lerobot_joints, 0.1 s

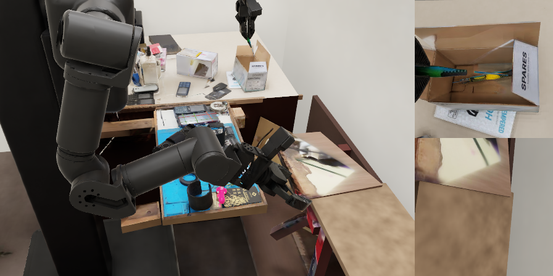R joints 14 -9 -1 -126 -7 54 5, 470 -235 95, 79 11 -60, 14 -99 1, 108. L joints -60 66 -56 -66 -24 3 -78, 505 593 205, 13 17 -98, -99 -8 -15, 11. Camera 102 -937 836, 12 79 -60, 99 -15 0
{"right_j1.pos": 13.9, "right_j2.pos": -9.1, "right_j3.pos": -1.2, "right_j4.pos": -126.0, "right_j5.pos": -6.7, "right_j6.pos": 54.0, "right_j7.pos": 4.7, "right_grip.pos": 100, "left_j1.pos": -60.0, "left_j2.pos": 65.5, "left_j3.pos": -55.8, "left_j4.pos": -65.8, "left_j5.pos": -23.6, "left_j6.pos": 2.8, "left_j7.pos": -77.7, "left_grip.pos": 10}

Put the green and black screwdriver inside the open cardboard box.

{"right_j1.pos": 13.9, "right_j2.pos": -9.1, "right_j3.pos": -1.2, "right_j4.pos": -126.0, "right_j5.pos": -6.7, "right_j6.pos": 54.0, "right_j7.pos": 4.7, "right_grip.pos": 100, "left_j1.pos": -60.9, "left_j2.pos": 64.5, "left_j3.pos": -55.9, "left_j4.pos": -63.6, "left_j5.pos": -24.5, "left_j6.pos": 2.2, "left_j7.pos": -77.3, "left_grip.pos": 0}
